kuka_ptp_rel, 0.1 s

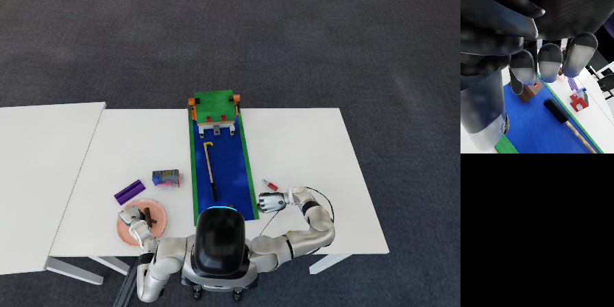R joints -57 -79 90 6 -96 -7 -73, 246 -157 93, 53 27 -80, 48 -88 2, 35, tips -14 -73 126, -14 -121 125, -1 -83 78, 13 -85 73, 29 -88 66. L joints 29 24 12 -19 75 32 -29, 180 340 17, 26 -1 -97, 75 63 19, 19, tips 21 74 132, 19 106 131, 19 80 82, 32 83 74, 44 86 63. Camera -161 -29 1119, 51 1 -86, 5 -100 2

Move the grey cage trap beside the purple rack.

R: PTP_REL {A1 -1.34, A2 4.10, A3 -0.89, A4 -1.57, A5 3.04, A6 -2.15, A7 7.31}
R: GRIP(33.4)
L: PTP_REL {A1 0.00, A2 1.75, A3 0.05, A4 -2.63, A5 0.61, A6 -0.44, A7 -1.88}
L: GRIP(23.7)
